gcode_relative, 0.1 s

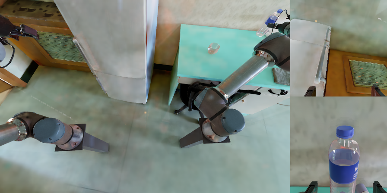R 774 -1088 145, 86 -18 -47, -20 -98 0, 87. L 381 504 431, 49 0 -87, 3 100 1, 87. Camera -159 -13 866, 44 -1 -90, -5 -100 -1

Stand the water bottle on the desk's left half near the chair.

T1 G91 G1 X0.4 Y0.1 Z0.1 A0.0 B0.0 C0.0 S87.5
T2 G91 G1 X0.0 Y0.0 Z0.0 A0.0 B0.0 C0.0 S87.6
